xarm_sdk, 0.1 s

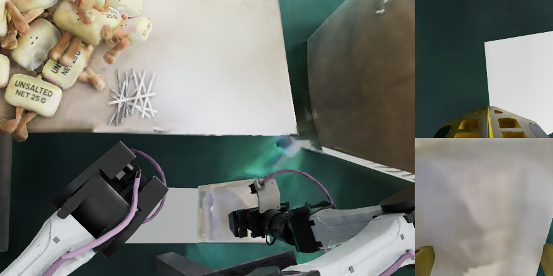R 59 -407 -303, 19 6 -98, -4 -100 -6, 86. L 136 -104 -317, -11 -32 -94, -26 -91 33, 0. Camera 149 -26 710, 11 -29 -95, -21 -94 26
right.set_servo_cartesian([59.0, -407.2, -302.8, -176.3, -10.9, -2.7])
right.set_gripper_position(776)
left.set_servo_cartesian([135.7, -104.2, -316.6, 160.4, 0.7, -16.3])
left.set_gripper_position(0)

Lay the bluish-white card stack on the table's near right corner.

right.set_servo_cartesian([62.0, -389.0, -295.0, -173.0, -18.0, -1.1])
right.set_gripper_position(774)
left.set_servo_cartesian([133.9, -102.2, -320.6, 160.4, 0.0, -17.0])
